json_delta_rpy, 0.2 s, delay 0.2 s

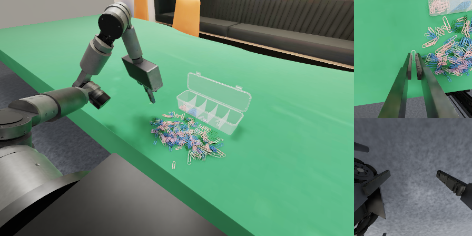R 180 -379 -498, 10 -5 -99, 5 -100 6, 92. L 499 415 79, 19 -4 -98, -21 -98 0, 7. Base. Head 35 42. Camera 130 32 447, 61 43 -67, 57 -82 0

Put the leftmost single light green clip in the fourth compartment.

{"left": {"position": {"x": 31.5, "y": -43.1, "z": 3.2}, "rotation": {"roll": -2.3, "pitch": 0.5, "yaw": 0.6}, "grip": 0.04}}
